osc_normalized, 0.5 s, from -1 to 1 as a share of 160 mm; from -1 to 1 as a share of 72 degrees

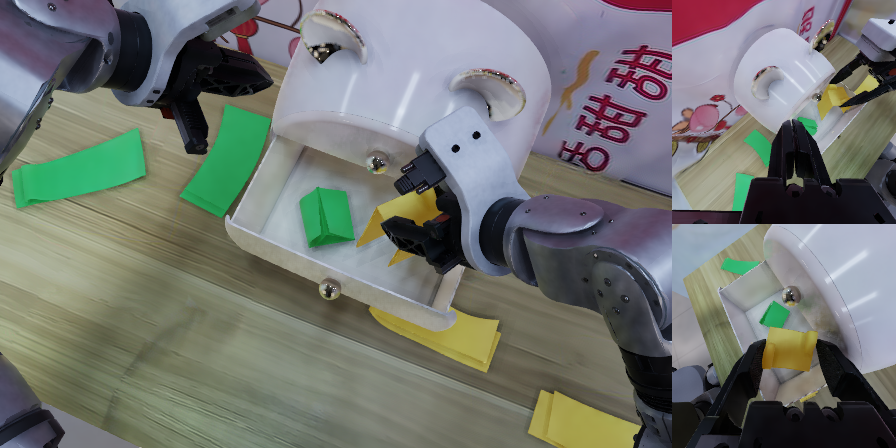R 320 32 202, 23 63 -75, 85 -50 -16, 53. L 338 171 297, 51 -49 -70, -70 -71 -1, 0. Camera 110 16 711, 32 13 -94, 39 -92 0

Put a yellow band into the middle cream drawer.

[-0.001, 0.004, -0.222, -0.037, 0.012, -0.022, -0.60, 0.000, 0.000, 0.000, 0.000, 0.000, 0.000, 0.99]
